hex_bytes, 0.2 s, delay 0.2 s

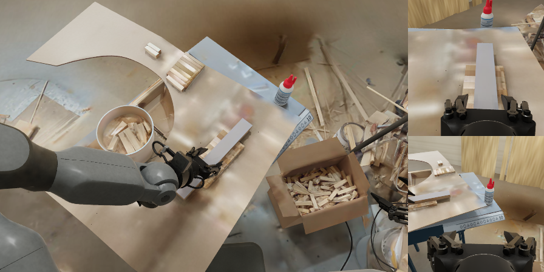R 453 710 215, -37 57 73, 89 -1 46, 89. L 31 866 361, 50 66 56, 75 0 -66, 64. Camera 961, 0 89 45, 100 0 0

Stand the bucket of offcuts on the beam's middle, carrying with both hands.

8008008008008008000008AD6D566D8407D778C796
